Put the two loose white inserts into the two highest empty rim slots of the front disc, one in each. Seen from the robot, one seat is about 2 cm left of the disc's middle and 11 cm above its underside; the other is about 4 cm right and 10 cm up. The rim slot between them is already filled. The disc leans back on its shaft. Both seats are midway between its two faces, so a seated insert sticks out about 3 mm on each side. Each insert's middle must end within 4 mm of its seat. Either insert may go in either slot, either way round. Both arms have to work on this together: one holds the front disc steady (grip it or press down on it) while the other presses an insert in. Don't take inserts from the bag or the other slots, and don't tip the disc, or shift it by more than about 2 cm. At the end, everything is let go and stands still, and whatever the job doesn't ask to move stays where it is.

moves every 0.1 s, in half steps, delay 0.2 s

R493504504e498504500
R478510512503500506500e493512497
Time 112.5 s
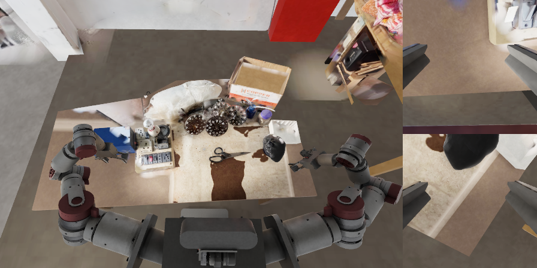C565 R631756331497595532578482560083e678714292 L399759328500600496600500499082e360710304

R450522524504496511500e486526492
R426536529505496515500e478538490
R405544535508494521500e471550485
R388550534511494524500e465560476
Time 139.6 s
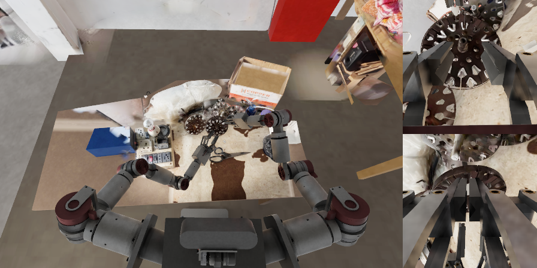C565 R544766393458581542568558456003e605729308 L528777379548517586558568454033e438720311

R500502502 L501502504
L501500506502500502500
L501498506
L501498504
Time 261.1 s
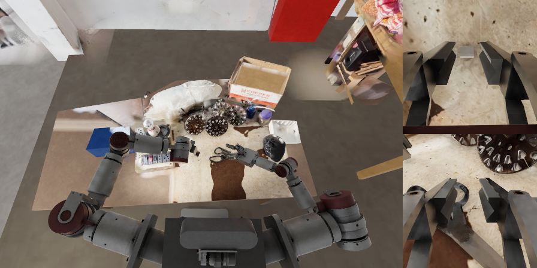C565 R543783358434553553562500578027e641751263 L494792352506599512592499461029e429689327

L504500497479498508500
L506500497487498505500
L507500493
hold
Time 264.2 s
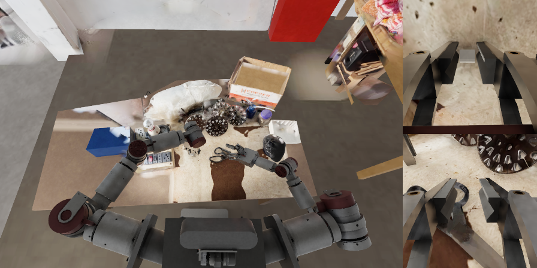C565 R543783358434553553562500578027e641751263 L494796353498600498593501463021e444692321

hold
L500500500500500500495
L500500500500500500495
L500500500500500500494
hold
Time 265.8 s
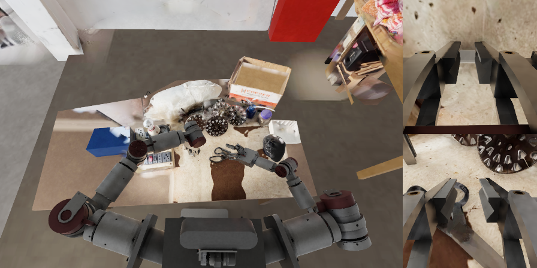C565 R543783358434553553562500578027e641751263 L495796352499600498593500463016e443691321

L497490507526502489500
L497492507532504488500
L497494507536504487500
L499494506538504484500
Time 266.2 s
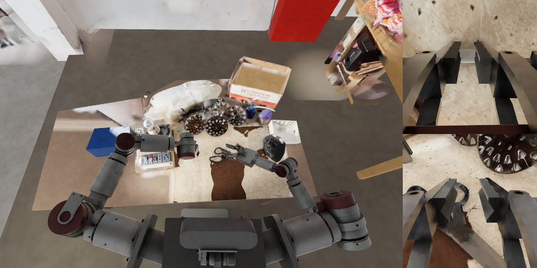C565 R543783358434553553562500578027e641751263 L494794351505599514593501464016e431688327

L499496504536506485500
L498498502534504487500
L498500500534502487500
L502502498536504487500
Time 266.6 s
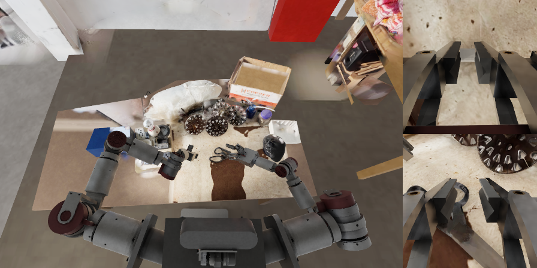C565 R543783358434553553562500578027e641751263 L495792353515591539593500463016e422691329

L499504494536504487500
L500504492534502487500
L500504492534502487500
L500504492534504485500e499578464
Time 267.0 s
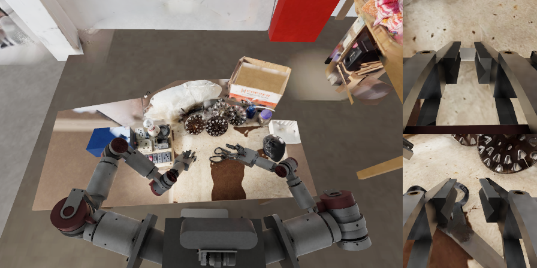C565 R543783358434553553562500578027e641751263 L494792354524575562593501463016e420702326

L500506492534502485500e500576459
L498506492534500487500
L502506489534502487500
L502506489532502488500
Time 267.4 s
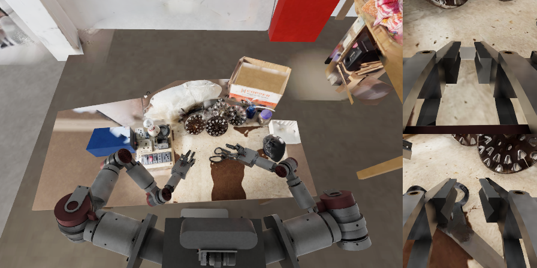C565 R543783358434553553562500578027e641751263 L494792354531554579593500463016e420717319

L500504490529502490500
L500504492515502495500
L501504494
hold
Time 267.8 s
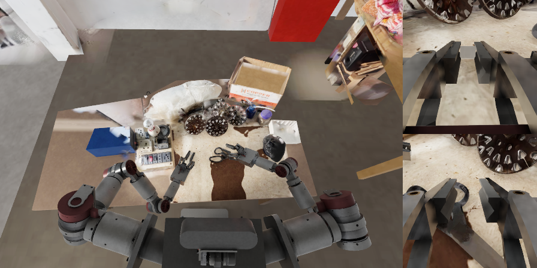C565 R543783358434553553562500578027e641751263 L494792353535533588593501463016e423727311

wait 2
L502502500
L502504500
L500504500
L500504500
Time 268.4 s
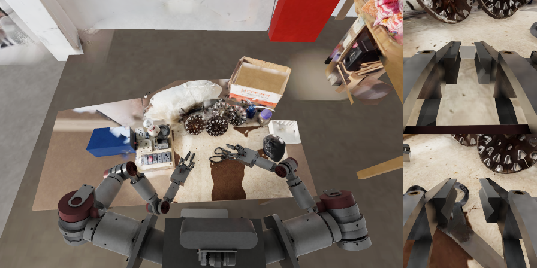C565 R543783358434553553562500578027e641751263 L494792353535532588593501463016e424728310

L500506500
L500504498502502500507
L500502498502502500507
L500500500500500500505
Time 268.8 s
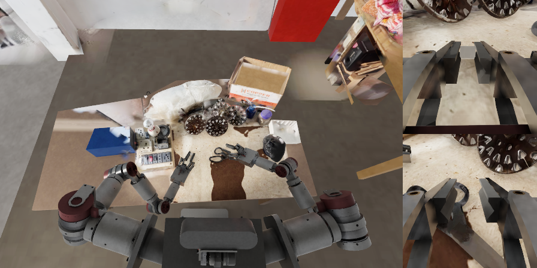C565 R543783358434553553562500578027e641751263 L494793353536532588593501462016e424729309

hold
hold
hold
L500500500500500500509
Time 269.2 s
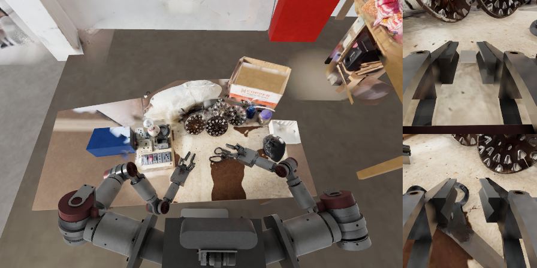C565 R543783358434553553562500578027e641751263 L494793352536531588592501462021e424729309

L500500500500500500509
L500500500500500500506
hold
hold
hold
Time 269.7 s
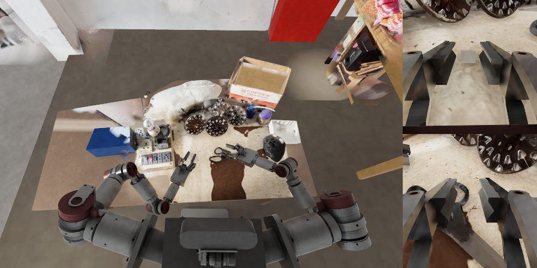C565 R543783358434553553562500578027e641751263 L494793352536531588592501462029e424728309

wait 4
L499490496496500503500
L496478493493500504500
L498482498494500501500
L498492502483498505500
L500496502472498512500
L501492506468500512500
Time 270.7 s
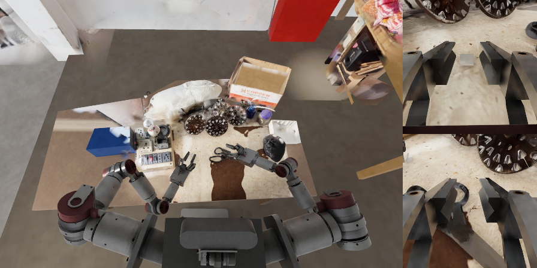C565 R543783358434553553562500578027e641751263 L494791351535537586592501462029e422725312

L499494506466500513500
L500494508466498513500
L502494508466498513500
L502496508466500513500
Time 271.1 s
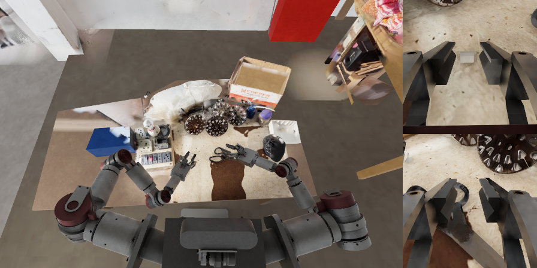C565 R543783358434553553562500578027e641751263 L494791351529563572592501462029e419713321

L502496508466500513500
L502494508464498513500
L503494506464498513500
L505494505466498513500e514446511
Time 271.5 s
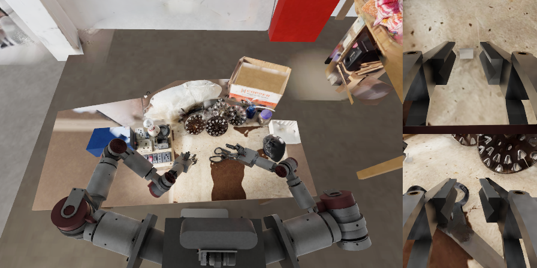C565 R543783358434553553562500578027e641751263 L494792351523580555592501460029e418701327

L505494505466498513500e522456506
L505496503464496513500
L506496501464496513500
L508496498465496511500
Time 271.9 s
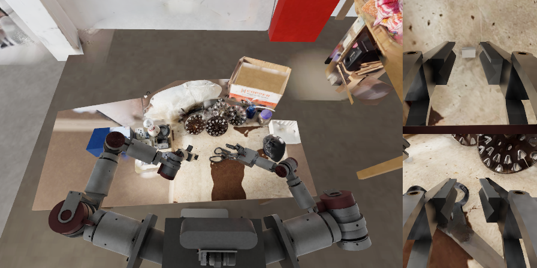C565 R543783358434553553562500578027e641751263 L493792352511595529592501460029e423690329

L507496496465496511500
L506498497470496512500
L507500495475496509500
L507500495487498505500
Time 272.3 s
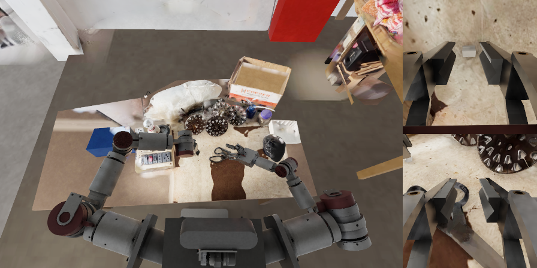C565 R543783358434553553562500578027e641751263 L494791352502600506592500460029e433686326

L505502493
L501500496
hold
hold
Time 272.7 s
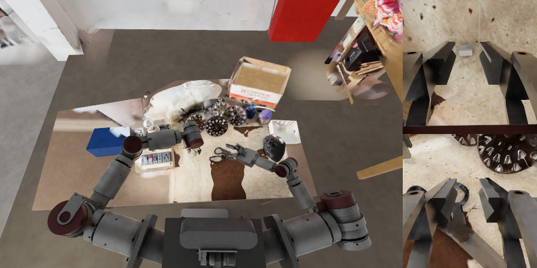C565 R543783358434553553562500578027e641751263 L495791352500600500592500461029e440688323

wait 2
L500504500
L500508502
L498510500
L498508500
L498508500498500502500
L500506500
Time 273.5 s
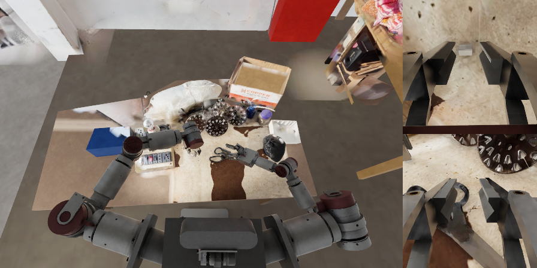C565 R543783358434553553562500578027e641751263 L495792351500600499592499461029e440688323

L502506498
L500506498
L498506500
L498504500
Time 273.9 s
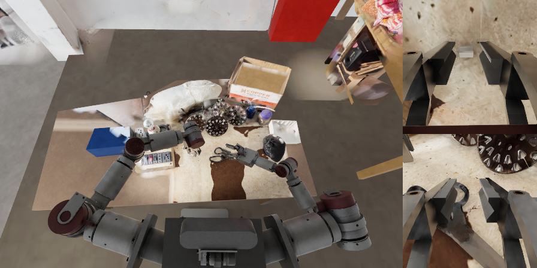C565 R543783358434553553562500578027e641751263 L495793352499600499592500461029e442689322

L500504500
L500506500
L500506500498500500500
L498506500
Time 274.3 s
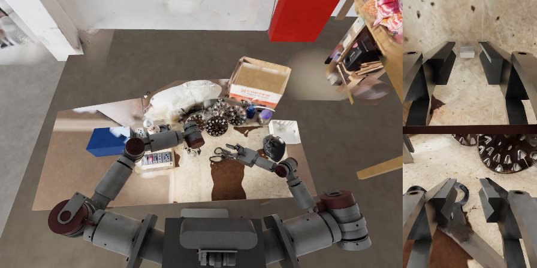C565 R543783358434553553562500578027e641751263 L494794352499600499592500461029e442690322

L500504498
L498504500
L500506500500498502500
L500504500e511498494
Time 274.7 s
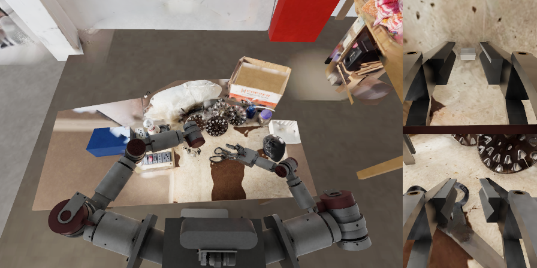C565 R543783358434553553562500578027e641751263 L494795352499600498592500461029e443691321

L502502498500500500495
L500500500500502500495
L500500500500500500492
L500500500500500500494
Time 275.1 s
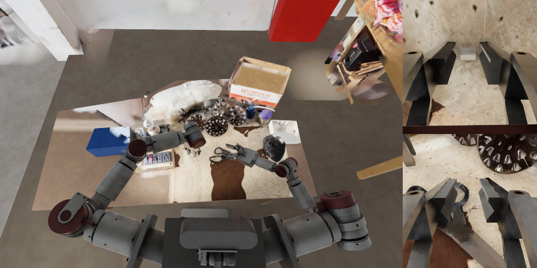C565 R543783358434553553562500578027e641751263 L494796352499600498592501462027e444691321

hold
hold
hold
hold
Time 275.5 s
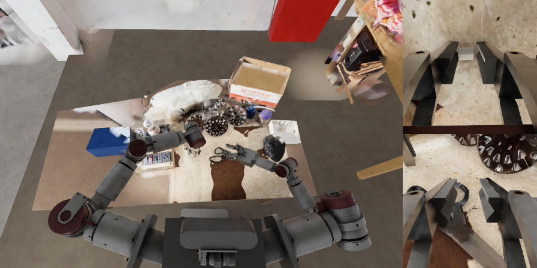C565 R543783358434553553562500578027e641751263 L495796352499600498592500462022e444691321

L500500500500500500495
L500500500500500500495
L498500500500500500494
L498500500500500500495
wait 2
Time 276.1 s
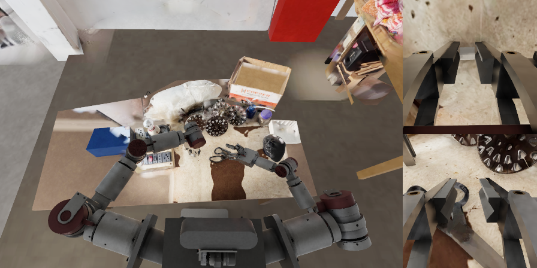C565 R543783358434553553562500578027e641751263 L495796352499600498592500461018e444691321

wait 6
L500492498504502497500
L499486494509502494500
L505488507518506488500
L516490517524510485500
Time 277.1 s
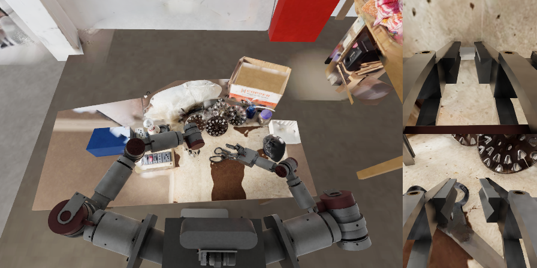C565 R543783358434553553562500578027e641751263 L494795351500600501592500462016e439689323

L520492520527510482500
L523494522529510482500
L513496514518508488500
L513496512518508488500
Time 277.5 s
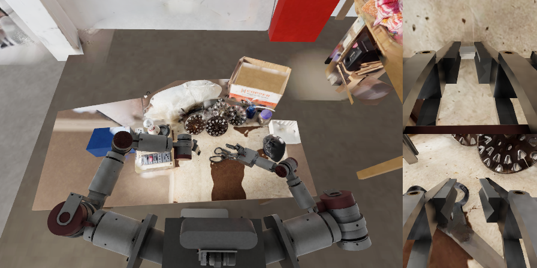C565 R543783358434553553562500578027e641751263 L498794354511598517590497457016e429686328

L520494517527508482500
L514498509518508488500
L514498511518510490500
L521496514526508485500
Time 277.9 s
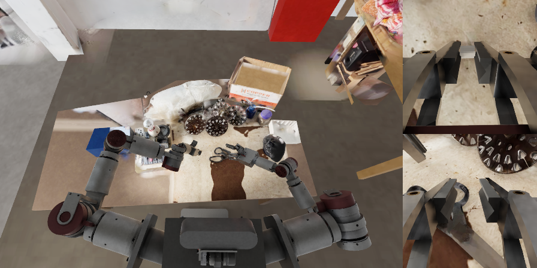C565 R543783358434553553562500578027e641751263 L501793357522592532588496453016e422688329

L511502506518508488500
L511504506516508489500
L516500511522506486500
L511504504518506490500
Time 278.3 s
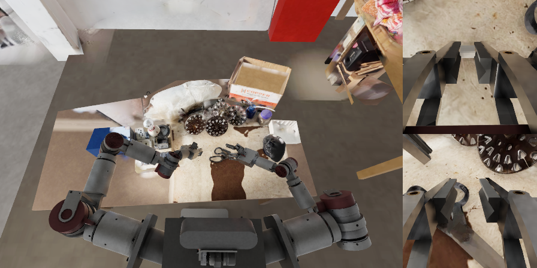C565 R543783358434553553562500578027e641751263 L506791361533583545585495447016e417695328

L511504504517506491500
L514502508518508488500
L511506506518508488500
L504506501511504492500
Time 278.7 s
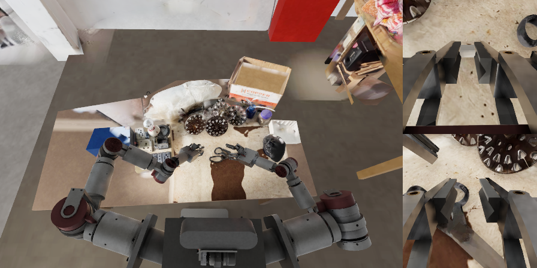C565 R543783358434553553562500578027e641751263 L508791363541574554582496443016e413702327

L506504501509504494500
L509502504513504491500
L509504504515504491500
L506504501513504493500
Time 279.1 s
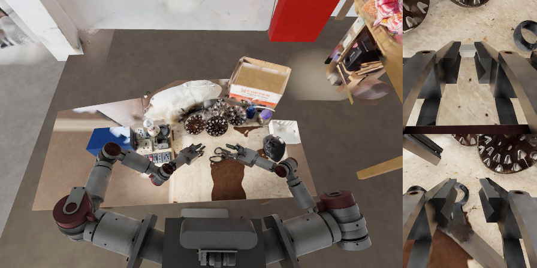C565 R543783358434553553562500578027e641751263 L510791364547565559580496440016e410709324

L506504501509504494500
L506504501507504495500
L506502501507502495500
L507500503507502495500
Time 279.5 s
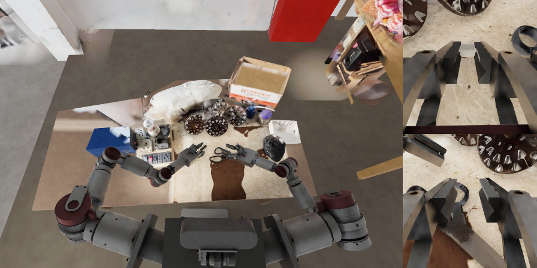C565 R543783358434553553562500578027e641751263 L512792365553557563578497437016e408715321

L506502501507504495500
L504502501507504496500
L502502502507502496500
L504502501506502497500
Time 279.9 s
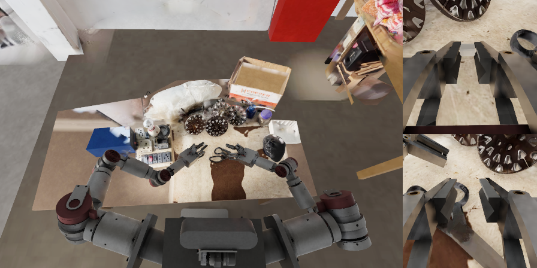C565 R543783358434553553562500578027e641751263 L513792366556552565577498436016e407718319

L504502499506502497500
L504500499
L504502499504502497500
L505500503505502495500
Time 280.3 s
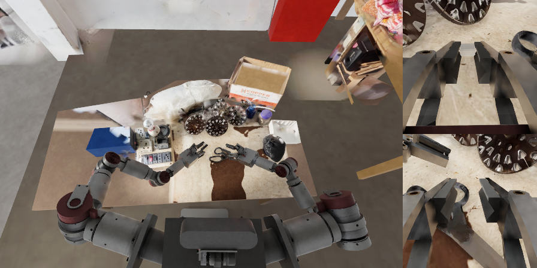C565 R543783358434553553562500578027e641751263 L514792367557547567576499435016e406720318

L504500501506502497500
L506502499506502497500
L506502501505502495500
L504502499506502497500
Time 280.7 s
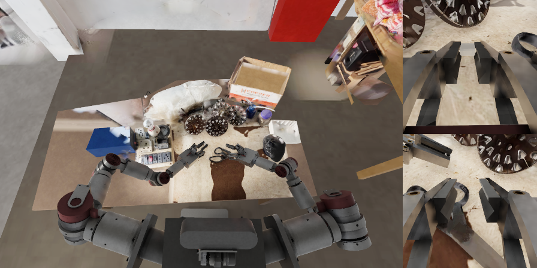C565 R543783358434553553562500578027e641751263 L515792367559543568576499435016e406722316

L504500499506502499500
hold
hold
hold
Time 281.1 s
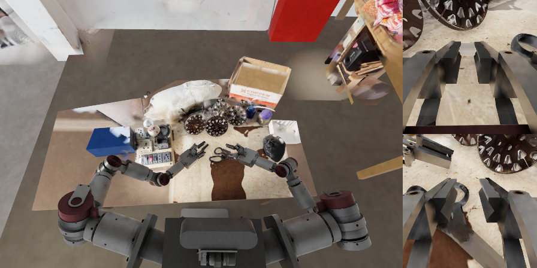C565 R543783358434553553562500578027e641751263 L515792367561539569575501434016e407724315

hold
L500502500
L500504500
L500504500
L500506500
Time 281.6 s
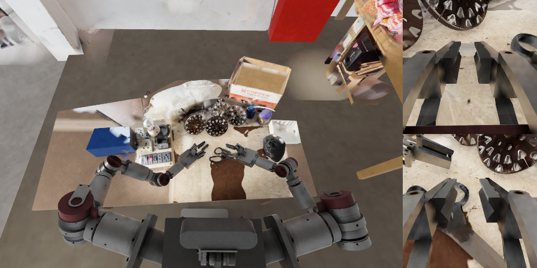C565 R543783358434553553562500578027e641751263 L515792368561539569575501434016e407724315

L500506500
L500506500
L500504500
L500504500
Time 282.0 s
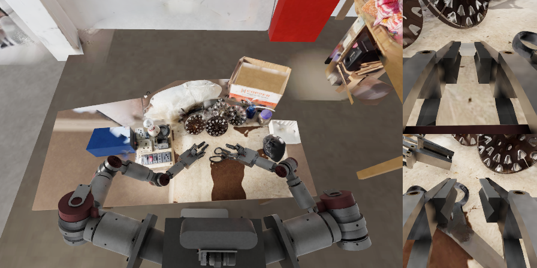C565 R543783358434553553562500578027e641751263 L515793368561539569575501434016e407724315

L500504498500502500507
L500502498500502500507
L500500500500500500505
hold
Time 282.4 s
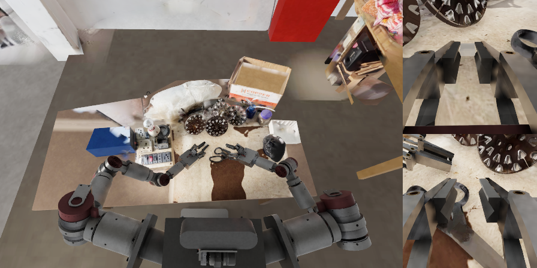C565 R543783358434553553562500578027e641751263 L515794367562539568574500433021e407724314

hold
hold
L500500500500500500509
L500500500500500500509
L500500500500500500506
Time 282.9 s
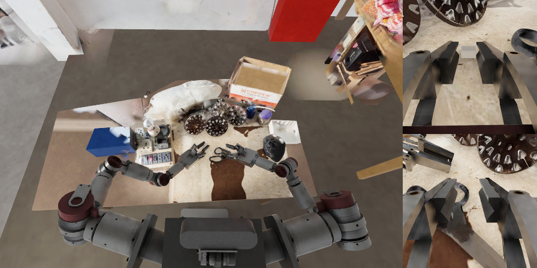C565 R543783358434553553562500578027e641751263 L515794367561539568574500433023e407724314

hold
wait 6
L495494493
L487488484
L488492490
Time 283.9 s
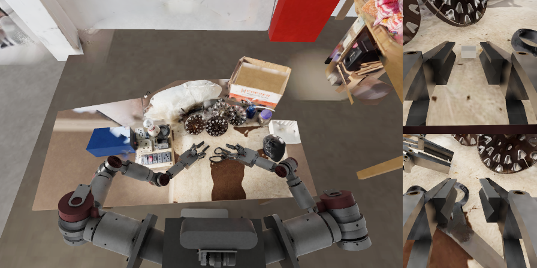C565 R543783358434553553562500578027e641751263 L515793367561539569574501433029e406724314

R488502500501500504500 L491494494
R476504501501502506500 L490492490
R470504502502502508500 L489492488
R474502501502502508500 L490494492
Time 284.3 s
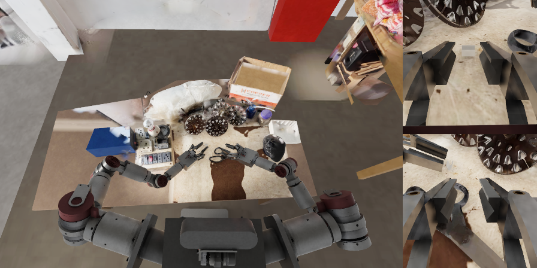C565 R541784359433552554563501578027e640751263 L513791364561539568574501433029e404724315

R476504501502502508500 L490492492
R471504499502502508500 L488490490500498498500
R470504502502504508500 L486490491
R470504502502504508500 L487490488
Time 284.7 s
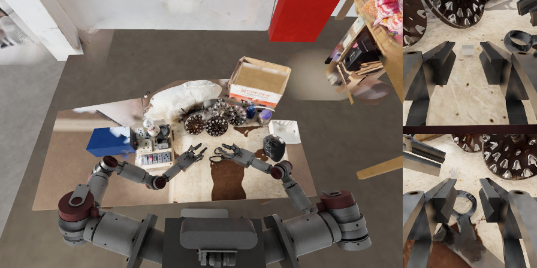C565 R536784359432548555564502577027e637752261 L511790363561539569574500433029e402724314

R469504500502502508500 L488490490
R472504501502502508500 L490490490500498500500
R478502500501502506500 L491492494
R480504502 L493494493
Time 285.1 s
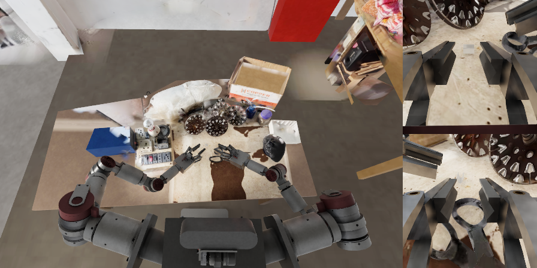C565 R530786359430543558566505575027e634753260 L509787360561539569575500434029e399724314

R481504506501500504500 L493494493
R483504507 L493494493500498498500
R485504507501502504500 L493496493
R485502505 L495496495
